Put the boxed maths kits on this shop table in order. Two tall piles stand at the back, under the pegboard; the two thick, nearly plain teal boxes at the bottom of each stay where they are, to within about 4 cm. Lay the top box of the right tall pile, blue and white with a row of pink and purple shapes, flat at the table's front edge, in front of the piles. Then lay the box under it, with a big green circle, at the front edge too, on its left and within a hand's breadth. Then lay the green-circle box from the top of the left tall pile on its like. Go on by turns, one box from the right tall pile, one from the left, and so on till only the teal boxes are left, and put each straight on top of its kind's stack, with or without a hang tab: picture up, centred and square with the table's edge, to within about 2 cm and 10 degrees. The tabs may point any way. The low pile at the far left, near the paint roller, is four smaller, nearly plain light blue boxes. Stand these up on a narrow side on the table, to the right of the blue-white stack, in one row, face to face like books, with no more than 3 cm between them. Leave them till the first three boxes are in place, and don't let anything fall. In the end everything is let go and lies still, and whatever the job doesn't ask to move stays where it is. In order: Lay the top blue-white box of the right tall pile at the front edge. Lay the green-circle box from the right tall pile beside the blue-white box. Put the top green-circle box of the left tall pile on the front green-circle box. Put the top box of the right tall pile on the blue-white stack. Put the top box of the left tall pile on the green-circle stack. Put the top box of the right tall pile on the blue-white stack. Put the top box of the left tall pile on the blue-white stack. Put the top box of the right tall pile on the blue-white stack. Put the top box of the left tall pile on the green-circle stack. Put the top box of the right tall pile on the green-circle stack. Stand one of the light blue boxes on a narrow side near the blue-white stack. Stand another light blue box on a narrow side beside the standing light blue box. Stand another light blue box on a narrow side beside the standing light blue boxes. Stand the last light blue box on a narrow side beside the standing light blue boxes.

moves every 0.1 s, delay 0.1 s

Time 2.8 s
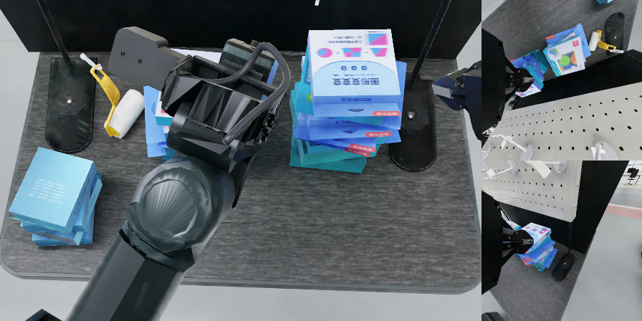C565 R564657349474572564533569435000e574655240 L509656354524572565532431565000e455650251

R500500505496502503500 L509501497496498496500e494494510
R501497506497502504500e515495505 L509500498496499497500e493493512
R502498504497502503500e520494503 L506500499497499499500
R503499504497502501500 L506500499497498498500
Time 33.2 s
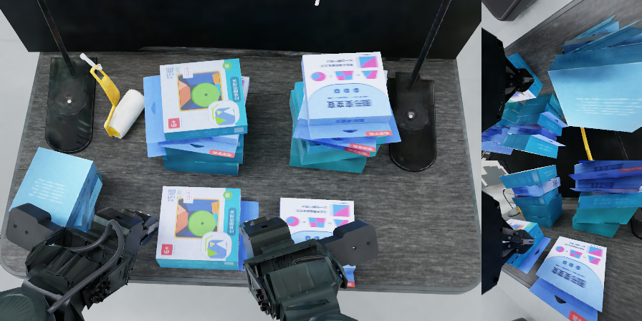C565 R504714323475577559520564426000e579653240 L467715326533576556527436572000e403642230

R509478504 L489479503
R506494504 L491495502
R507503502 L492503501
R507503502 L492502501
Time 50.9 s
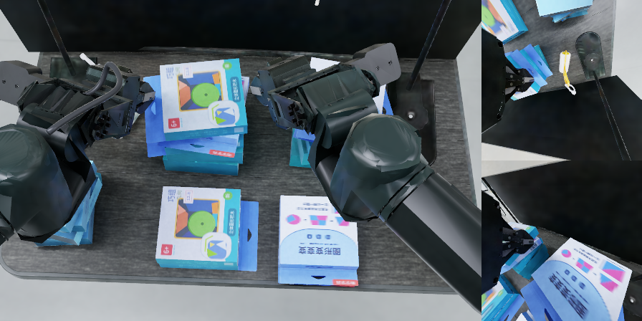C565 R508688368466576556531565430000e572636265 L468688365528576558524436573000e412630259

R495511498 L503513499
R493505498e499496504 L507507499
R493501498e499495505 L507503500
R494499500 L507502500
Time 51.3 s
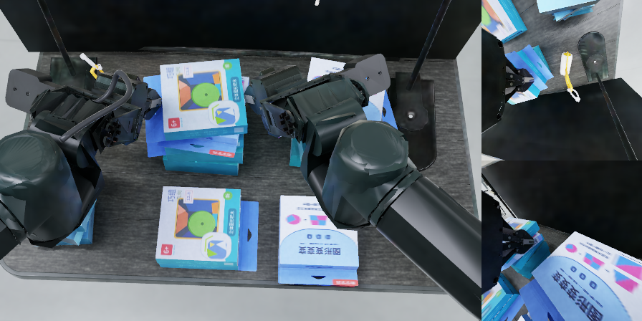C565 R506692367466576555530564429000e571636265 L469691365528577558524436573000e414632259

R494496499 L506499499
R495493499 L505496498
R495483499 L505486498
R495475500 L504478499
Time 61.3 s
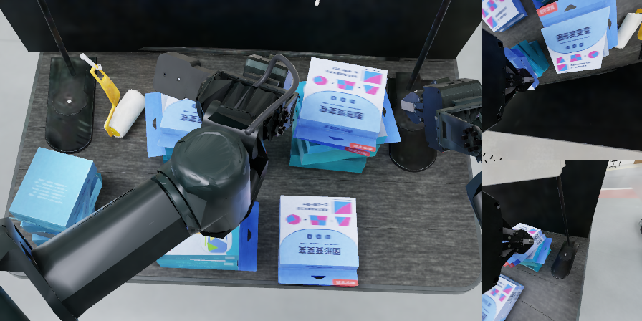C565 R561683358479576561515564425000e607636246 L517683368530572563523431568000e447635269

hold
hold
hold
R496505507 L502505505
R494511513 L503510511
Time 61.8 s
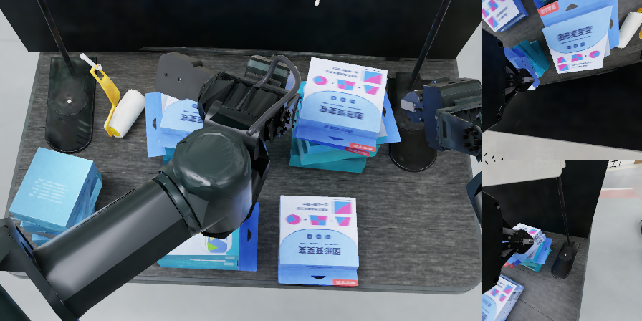C565 R561683359479576561515564425000e607636246 L518683368531572563523430568000e448635269

R495517509 L503515508
R499519503 L504516502
R499518499 L504517498
R498517499 L503517498
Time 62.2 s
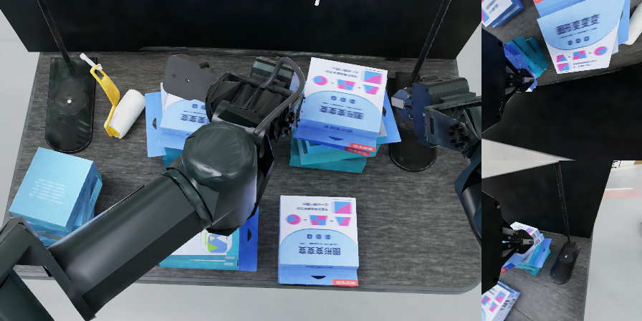C565 R559688362478576562514565425000e603637249 L520688370531571563523430568000e453634269

R495513499 L504512498e505496503
R493508499 L507506497e504494504
R492503501 L507499500
R493502501 L507499499
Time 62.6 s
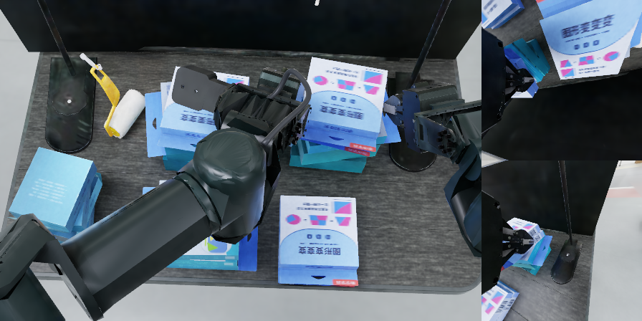C565 R557692362478576561515565425000e601638249 L522692369531572563523431568000e455634270

R494498500 L505497499
R496496499 L504494499
R496486499 L504484499
R496478500 L504476499
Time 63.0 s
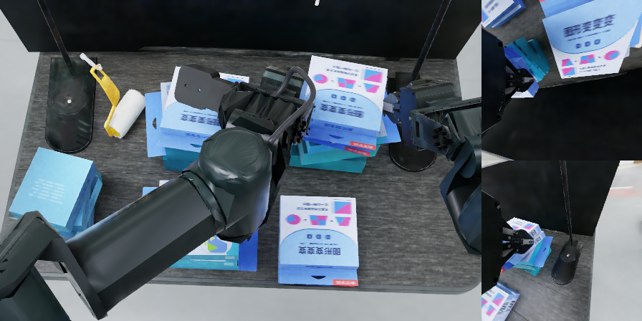C565 R557690363479577561514564424000e600638250 L523691369530572563523431569000e455633270

R496483501 L504482500e493493506
R496494501 L504493500e497495504
R496500499e496504499 L503499499
R496500499 L503499499
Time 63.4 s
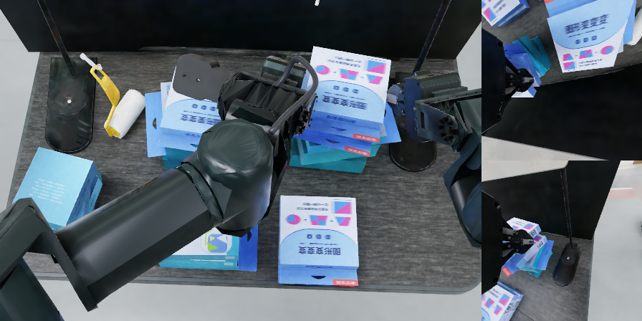C565 R557685363479576561515564425000e601637250 L523686370530572563523431569000e453631272

R496501498 L503499498
R496502498 L504499498
R496501498 L504499499
R497501499 L503499499
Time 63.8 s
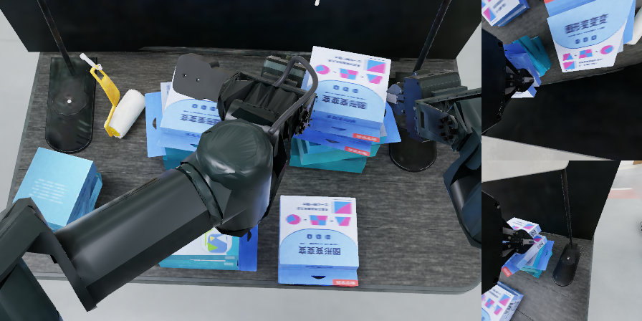C565 R557685363479576561515564425000e601638250 L523686370530572563523431568000e453631272

R497500499 L503499499
R497500499 L503499499
R497500500 L503499499
R498499500 L503499499
R498499500 L503499499
R498499500 L503499499
R498499500 L503500499
R498499500 L503500499
R498499500 L503499499
R498499500 L503499499
R496497486 L501497484
R494494472 L499495469
R495496475 L500499472
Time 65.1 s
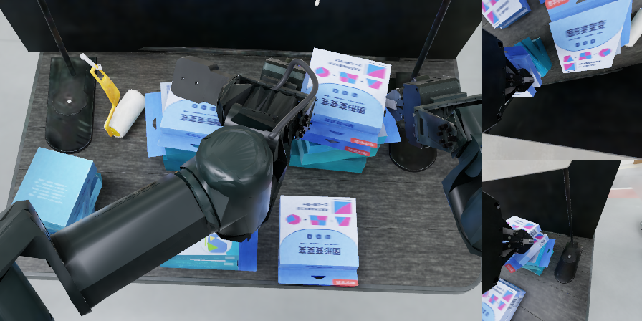C565 R556685359479576561515564425000e602639247 L522684366529571563523430568000e450632271

R494497476500498500500 L499501471499499500500
R493496471500497500500 L498500465
R495497471500497500500 L499501465500499499500
R494499472501497500500 L498504465499498499500
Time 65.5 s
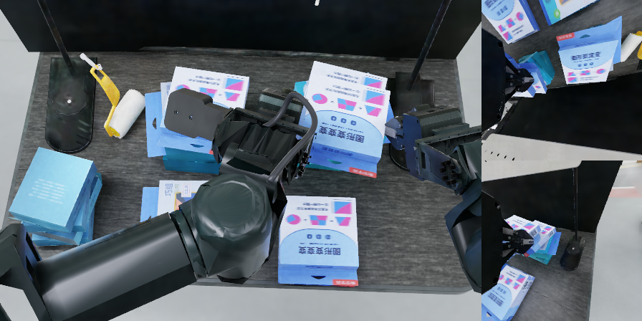C565 R554684348478577560517564425000e607640240 L520683354528571564521430568000e444637267

R493501470501496500500e508505477 L497506462499498500500
R493502472500496501500e507505478 L498507464499498500500
R493506472500496501500 L498510465499498500500
R492508472501496500500 L497512464499498500500
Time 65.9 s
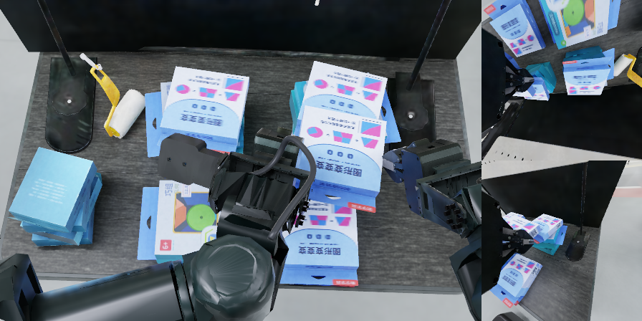C565 R552685336475577559520564426000e611641231 L518684342525571566517430569000e440641262

R492509473500496500500 L497514465499498500500
R492514475500496500500 L497519468499498500500
R491520476500496500500 L496524469499498500500
R491521478499496501500 L496524472498498500500
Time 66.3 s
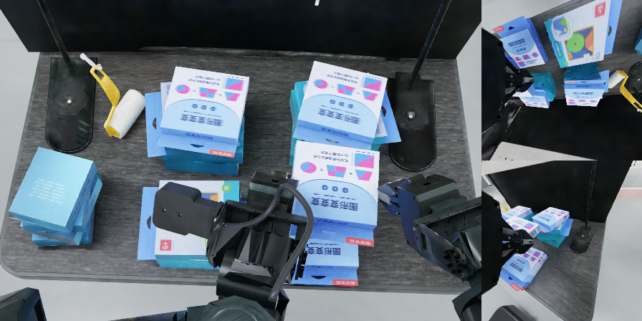C565 R550690326473576559523564427000e614641225 L516690330522571567514430570000e438646256

R492525485500497501500 L497529480
R493531492500497500500 L498534487500499500500
R493529493499497500500 L498531490
R496525499 L501526497498499500500
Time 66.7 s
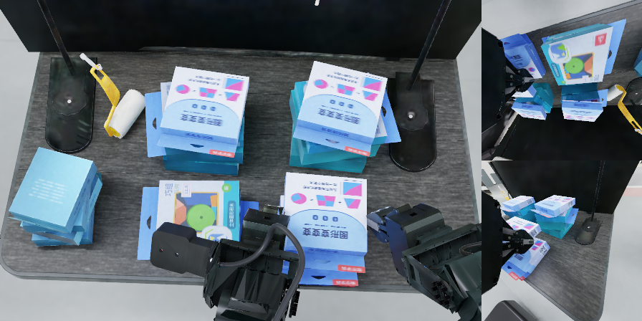C565 R548701321471576558526564428000e613643222 L514701323520571568512430570000e438650249

R497525505 L502526504
R497521504 L501522503
R497516501 L501516499
R498511500e493506498 L502511498
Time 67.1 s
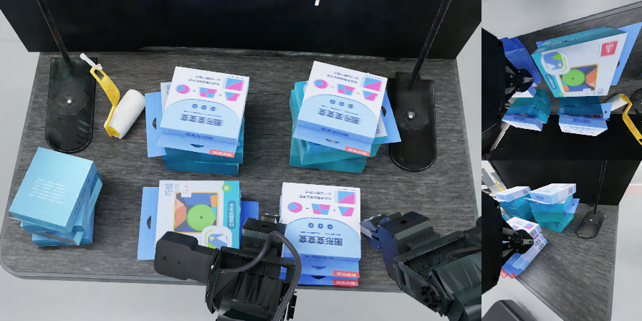C565 R547710323470576557526564428000e610645222 L513710324519572567512431571000e440652246

R498508499e494505497 L503509498
R502504499 L499505499
R506501499 L495502499
R509499499 L492499499
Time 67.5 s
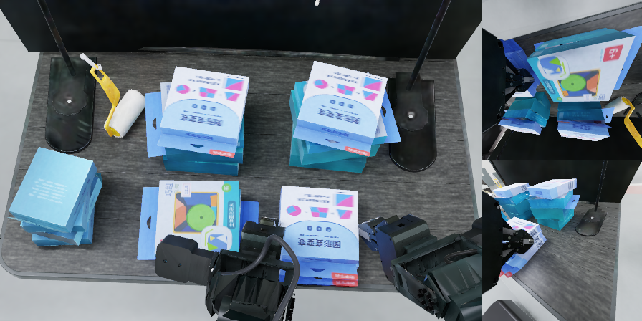C565 R547713322470576557526564428000e609646222 L513713324520572567512431571000e440653245

R511498500 L489498501
R512484501 L487485502
R513470502 L486472503
R510478504 L490479505
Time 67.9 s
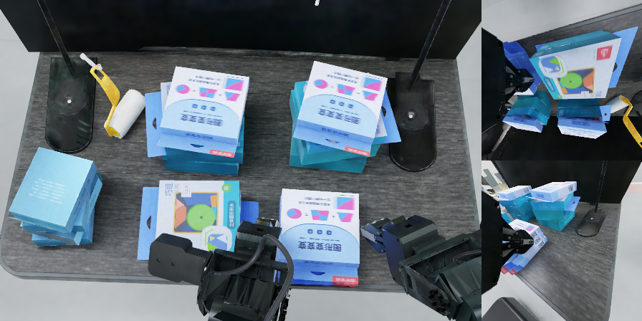C565 R549708321468576556527564428000e611644221 L512708323521572566512431572000e437652245

R508493503 L492495504
R508501501 L491503502
R508502501 L491503502
R508502502 L493502502
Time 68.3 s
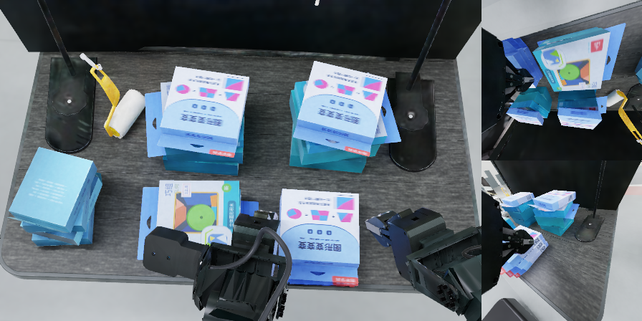C565 R549704322468576557527565429000e613643221 L511705324521572566512431571000e435651247

R508501502 L496501501
R506501502 L498501501
R504500501
R502500500
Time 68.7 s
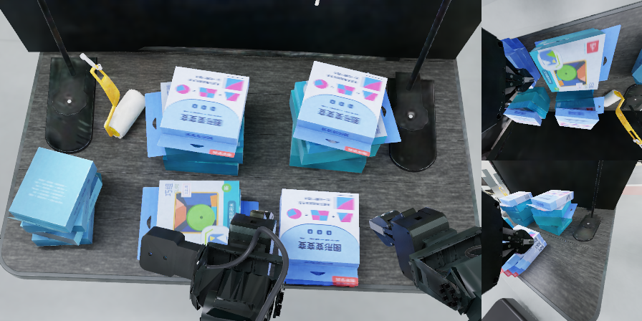C565 R551705322469576557527564428000e613643221 L510705324520572567512431571000e435651247

hold
hold
hold
R490486509 L490486509500501500500
R481473518 L480473519500502500500
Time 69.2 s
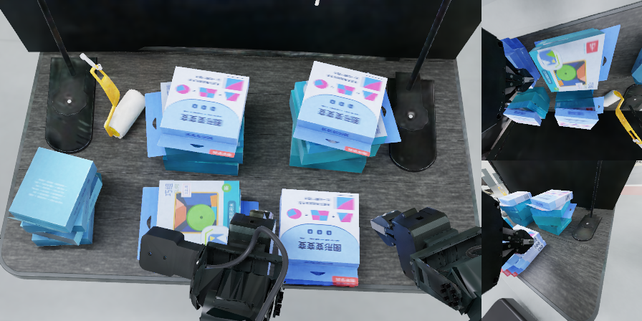C565 R551704322470577557527564428000e613643221 L509705324520572566512431572000e434650247

R474472523501501501500 L474472527501503500500
R475481521 L476479527500505500500
R475485520501501500500 L475483526500505501500
R487491513 L483488517
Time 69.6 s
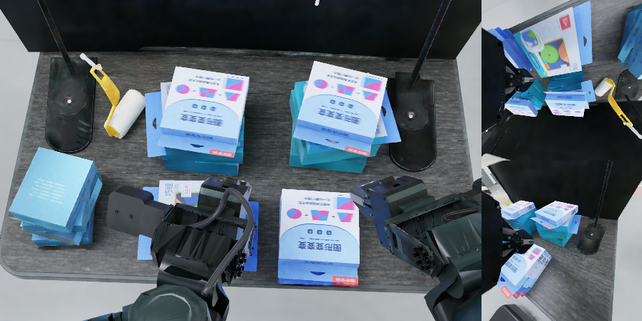C565 R542695330471577557525564427000e606646229 L501696333524573564517432571000e424645251

R485493512500501501500 L483491517500504500500
R481494517499503500500 L481492520498507500500
R475490521 L469487531500505501500
R485494512 L482492518500503501500
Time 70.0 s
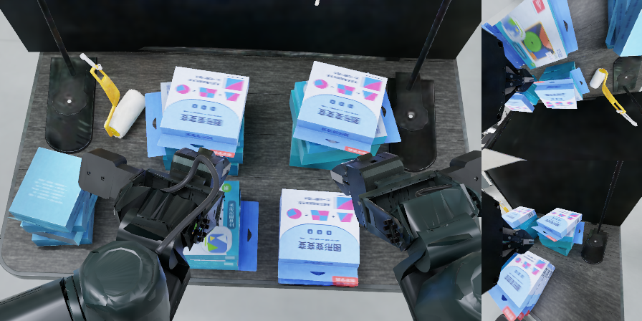C565 R535692337472577558523564427000e599648235 L493693341529574561523433571000e417639253

R487495513501502500500e482505510 L481493518500503501500
R481496517500503500500e474505514 L480495521499507501500e489490503
R475493521500502501500 L469491531500505501500e488487504
R487496514 L480495519
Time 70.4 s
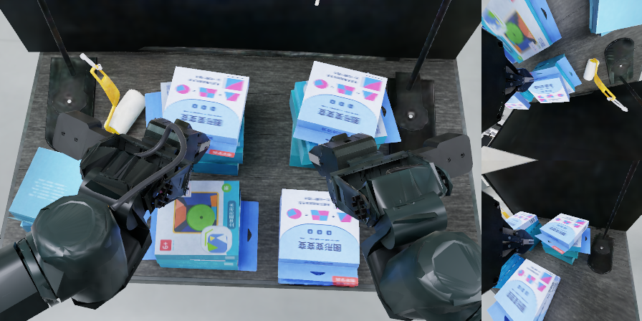C565 R527689343474576559521564426000e591649241 L486690348533575557529434570000e412634255

R486498513500501499500 L481495518500502501500
R481498518500502499500 L480496521499506501500
R475495520500502500500 L472494528500504501500
R485497514 L480495520
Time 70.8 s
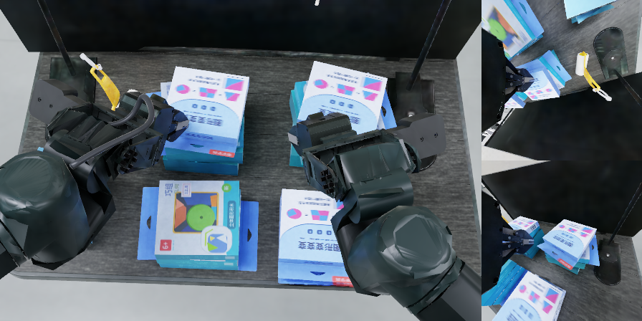C565 R520688350476576560519564426000e583649247 L478689356537576554534435568000e410630258

R488499512 L485498514500501501500
R489501512 L487500513
R487501511 L487499514500501500500
R489501509 L491500510
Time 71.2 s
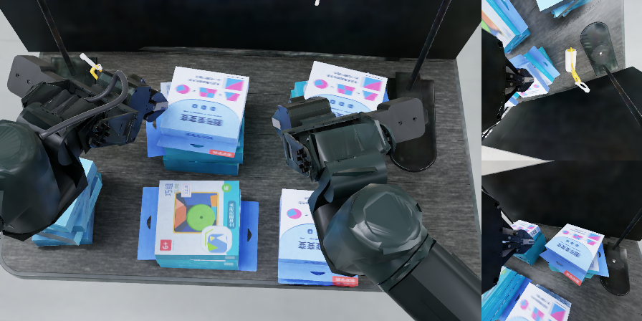C565 R515688355477577560518564425000e576647252 L472688363537576553535436568000e410627260

R491500507 L492500508
R492500506e499492510 L495500507
R493500505e501492510 L496499506
R496500505501500499500 L496499505500501500500
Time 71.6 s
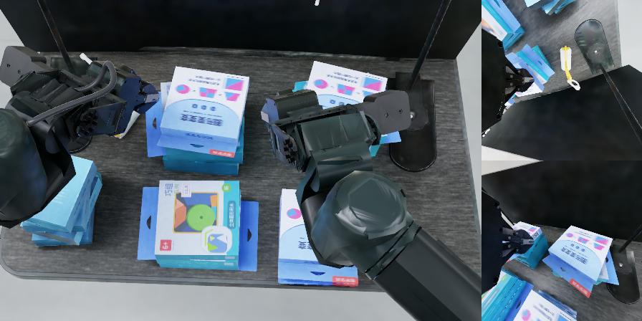C565 R512688358476577560518564425000e573645255 L469689366537576553536436568000e411626262

R495500505 L496500505
R493501504 L496500506
R496500503 L498500503
R498500501e502496505
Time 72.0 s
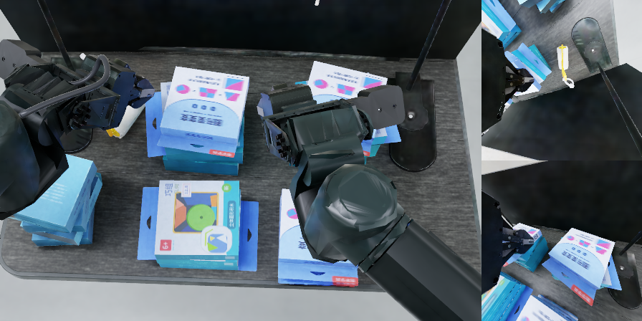C565 R511688360477576560518564425000e572644257 L467688368538576552536436568000e412625263

Re503496504
hold
hold
hold
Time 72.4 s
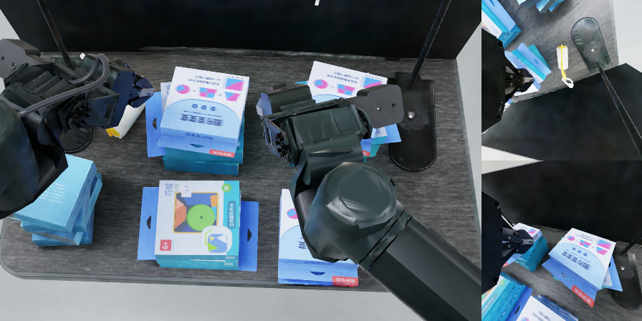C565 R510688360477576560518564425000e572643258 L467688368538576552536436568000e412625263

hold
R495505506 L501505506
R492511513 L502511511
R495516509 L505515507
R500517503 L507517502
R500518500 L506517499
